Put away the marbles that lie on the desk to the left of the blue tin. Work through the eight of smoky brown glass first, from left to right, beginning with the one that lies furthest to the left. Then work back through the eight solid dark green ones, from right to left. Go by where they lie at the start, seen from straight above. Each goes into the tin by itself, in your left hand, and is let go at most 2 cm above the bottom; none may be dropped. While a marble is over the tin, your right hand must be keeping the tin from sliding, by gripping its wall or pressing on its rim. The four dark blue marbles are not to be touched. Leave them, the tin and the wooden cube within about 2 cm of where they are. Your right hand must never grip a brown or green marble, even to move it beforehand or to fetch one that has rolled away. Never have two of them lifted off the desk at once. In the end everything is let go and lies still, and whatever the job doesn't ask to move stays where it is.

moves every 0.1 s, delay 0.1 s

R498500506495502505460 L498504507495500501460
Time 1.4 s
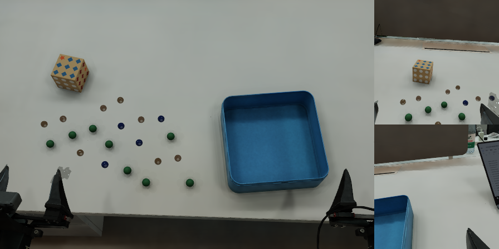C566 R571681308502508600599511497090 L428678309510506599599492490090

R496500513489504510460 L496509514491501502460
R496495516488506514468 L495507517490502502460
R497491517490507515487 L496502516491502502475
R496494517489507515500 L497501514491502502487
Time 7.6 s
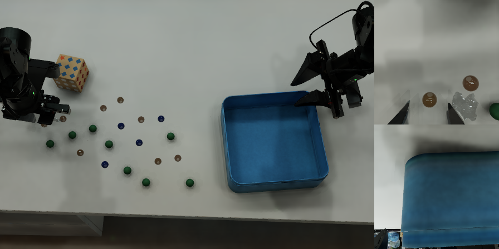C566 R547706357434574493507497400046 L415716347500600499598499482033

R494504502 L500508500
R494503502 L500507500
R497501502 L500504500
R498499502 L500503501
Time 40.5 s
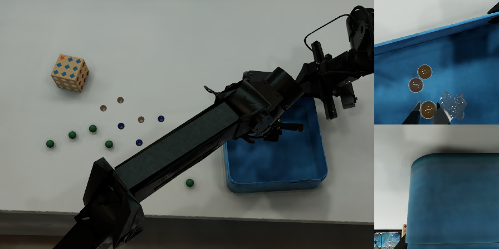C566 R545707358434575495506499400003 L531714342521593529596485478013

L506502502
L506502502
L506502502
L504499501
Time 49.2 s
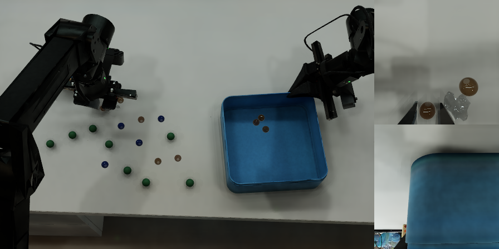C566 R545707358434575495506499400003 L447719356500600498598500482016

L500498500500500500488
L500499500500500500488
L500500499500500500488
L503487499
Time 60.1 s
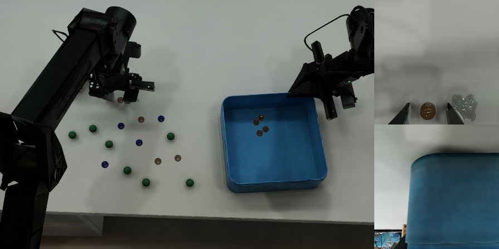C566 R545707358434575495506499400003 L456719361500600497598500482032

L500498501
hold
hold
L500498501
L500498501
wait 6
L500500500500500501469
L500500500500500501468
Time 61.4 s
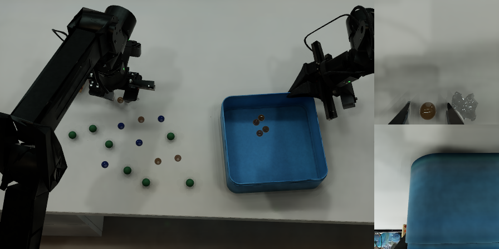C566 R545707358434575495506499400003 L456718361500600498598500482025

L500501499500500501482
L500502499500500501488
L500501500500500500488
L500501500500500500488
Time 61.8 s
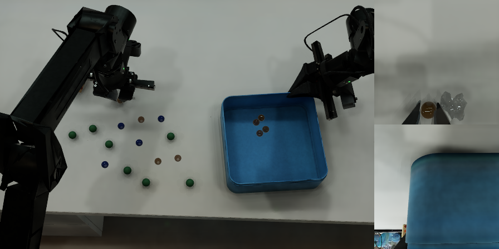C566 R545707358434575495506499400003 L456718361500600498598500482013

L503488499
L506475498
L516466494501500499490
L523466489500500498490
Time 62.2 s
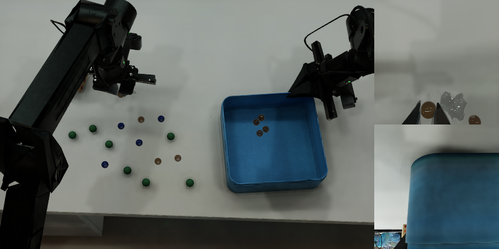C566 R545707358434575495506499400003 L457711362500600500598500482013

L528471487500500497490
L528476487501499497490
L529486486500499497490
L531489487501499496490
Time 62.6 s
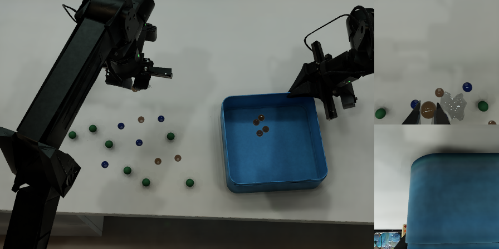C566 R545707358434575495506499400003 L467700358503600503598498481013

L533492488502499496490
L534494490502499495490
L536496490503499495490
L535498490503499495490
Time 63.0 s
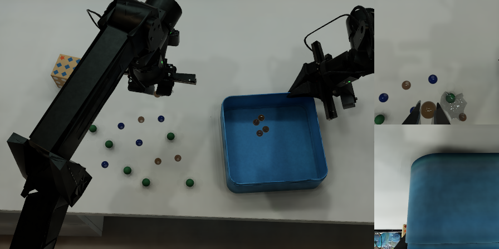C566 R545707358434575495506499400003 L479698354507600505598494480013

L536498491503499495490
L536498491503499495490
L536499491503498495490
L536500491503498495490
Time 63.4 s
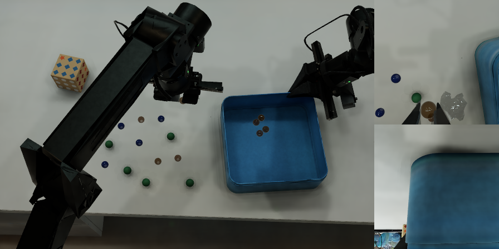C566 R545707358434575495506499400003 L492697350511599509598491480013

L536500491503499495490
L535501491503499495490
L535503491503499495490
L535505491503499496490
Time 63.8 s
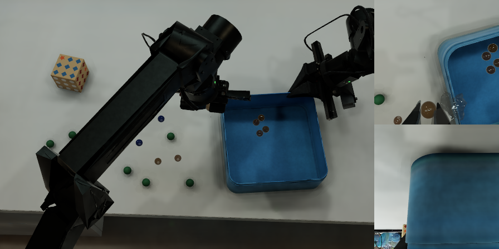C566 R545707358434575495506499400003 L505696345517598513597486480013

L534510492503499497490
L533514492502499497490
L532517494503499497490
L530521495503498497490
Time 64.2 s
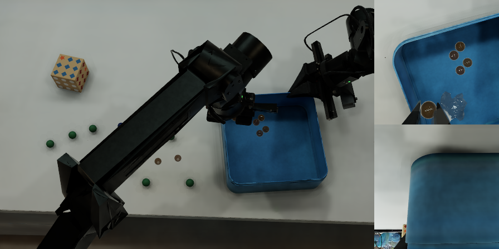C566 R545707358434575495506499400003 L518699341521597516596483479013

L527524495502499497490
L522525496
L516519499
L513516500
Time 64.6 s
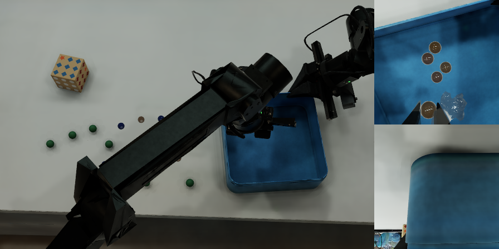C566 R545707358434575495506499400003 L527707338523596517596481479013

L511513499
L511512499
L510510500
L508510500
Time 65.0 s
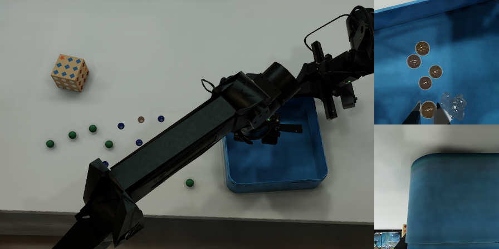C566 R545707358434575495506499400003 L530712337523596517596481479013

L506508500
L506508500
L507508500
L507508501
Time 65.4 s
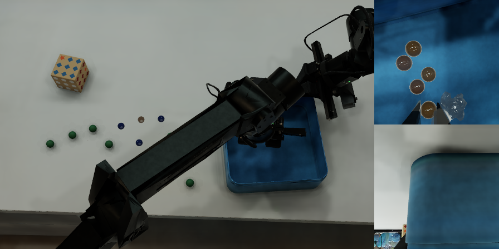C566 R545707358434575495506499400003 L532714337523596518596481479013

L504506501
L501504501
L500502501
L500502501
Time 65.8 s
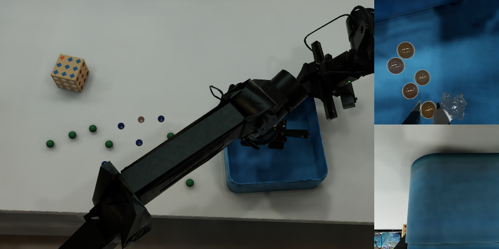C566 R545707358434575495506499400003 L534715337523596518596481479013

L501502502
L501501502
hold
L500502500
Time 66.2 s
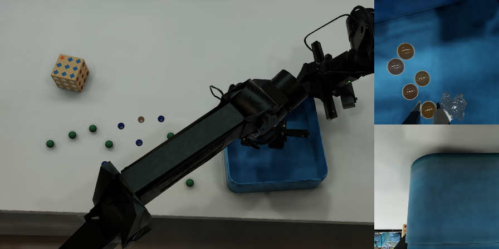C566 R545707358434575495506499400003 L534715337523596518596481479013

hold
hold
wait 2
L500500500501500500514
L500500500501500500508
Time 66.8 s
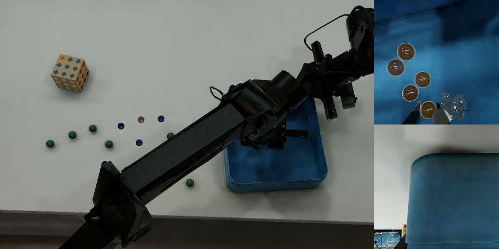C566 R545707358434575495506499400003 L534716337523596518596481480014

L501497500501500499505
L502494501
L501496501
hold
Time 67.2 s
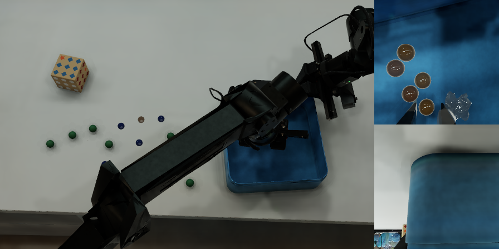C566 R545707358434575495506499400003 L534716337523595519596481479021

hold
L494489500
L489477502
L479467504499500501500
L472464506
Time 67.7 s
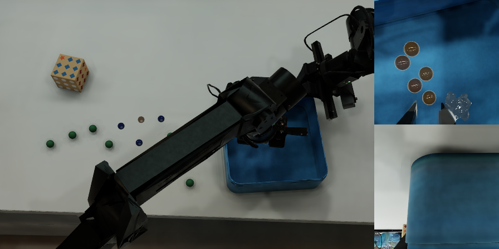C566 R545707358434575495506499400003 L532711337523595519596480480021

L467471506497500503500
L468476505496501504500
L467487503495501505500
L465495501494502506500
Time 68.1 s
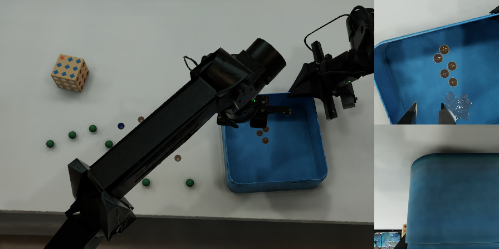C566 R545707358434575495506499400003 L521698341521596518597482481021

L464504503494501506500
L465504505495501505500
L466507506495501505500
L467510506495502505500
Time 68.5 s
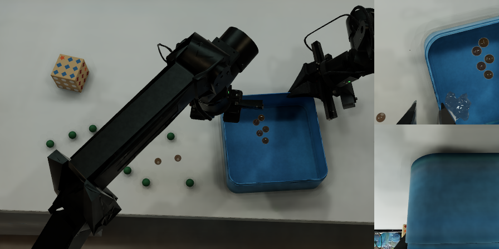C566 R545707358434575495506499400003 L507698342514598512598488483021

L466511504495502505500
L466510504495501505500
L468510506496501504500
L467511506496501504500
